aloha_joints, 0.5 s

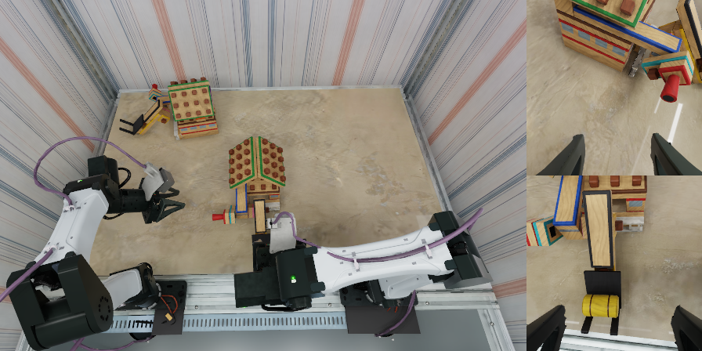R joints 96 86 68 -69 43 91, 88 -31 168, 67 11 -74, 8 -99 -8, 69. L joints 15 68 42 -56 54 69, 220 223 139, 29 -75 -59, -87 -46 15, 44. Camera -113 -6 845, 49 0 -87, -2 -100 -1
[0.254, 1.186, 0.730, -0.976, 0.938, 1.197, 0.49, 1.682, 1.498, 1.193, -1.207, 0.746, 1.597, 0.76]

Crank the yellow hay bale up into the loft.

[0.154, 1.112, 0.572, -0.824, 1.041, 1.546, 0.48, 1.852, 1.284, 1.096, -1.323, 1.145, 1.760, 0.76]
